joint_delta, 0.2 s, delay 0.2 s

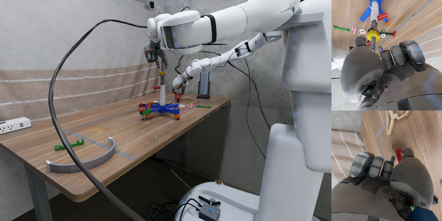R joints 7 -63 -88 -98 -55 -17 40, 643 -373 71, 12 -67 -73, -99 -14 -3, 33, tips -51 -140 234, -47 -182 234, -20 -142 134, 1 -143 131, 21 -149 123. L joints -1 55 54 -117 4 19 -40, 560 19 290, -8 -25 -96, 96 -28 -1, 50, tips -70 136 220, -70 197 221, -32 149 122, -11 151 120, 9 157 112. Camera -16 916 329, 50 -82 -27, -85 -52 0

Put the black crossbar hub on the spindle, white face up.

R560511528465544572536512t498504501i498495501 L458537458507455474444502t500500500i500500500
